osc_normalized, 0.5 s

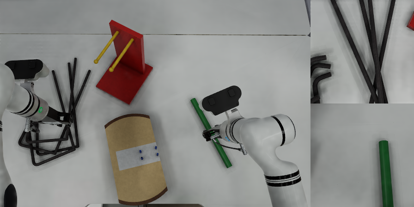R 366 -179 56, 25 12 -96, 41 -91 0, 32. L 382 256 83, 5 -14 -99, -4 -99 14, 19. Camera 156 -1 864, 34 -1 -94, 0 -100 1

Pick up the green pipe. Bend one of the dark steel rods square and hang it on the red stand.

[-0.001, 0.000, -0.001, 0.000, 0.001, 0.000, -0.02, 0.050, 0.026, -0.025, 0.085, 0.144, 0.085, 0.41]
